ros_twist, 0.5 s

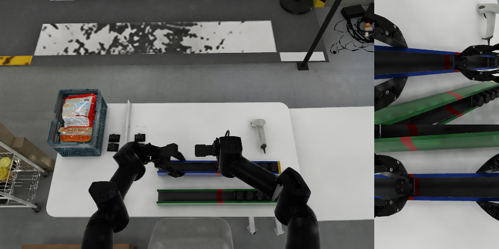R 492 -145 68, 0 1 -100, 100 -5 0, 32. L 502 27 46, -3 -62 -79, -100 4 0, 62. Camera 70 6 1362, 45 0 -90, -4 -100 -1

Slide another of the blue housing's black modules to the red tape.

right_twist: {linear: {x: 0.002, y: 0.036, z: 0.001}, angular: {x: 0.00, y: 0.00, z: 0.00}}
right_gripper: {position: 0.000}
left_twist: {linear: {x: 0.000, y: 0.000, z: 0.000}, angular: {x: 0.00, y: 0.00, z: 0.00}}
left_gripper: {position: 0.022}
